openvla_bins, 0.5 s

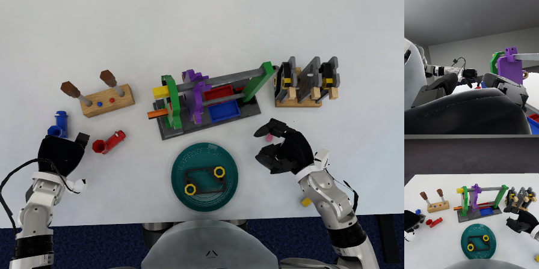R 119 22 534, -95 -11 -31, -1 -93 37, 41, tips -14 56 126, -15 105 123, -48 41 56. L -326 50 647, -28 2 96, 49 -86 16, 39, tips 10 53 125, 11 100 132, 47 35 55. Camera 692, 1 -20 -98

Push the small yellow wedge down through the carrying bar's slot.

158 149 140 155 181 88 128 128 128 128 128 128 128 128 128 128 128 128 128 128 129 128 124 128 128 128 128 128 128 128 128 128
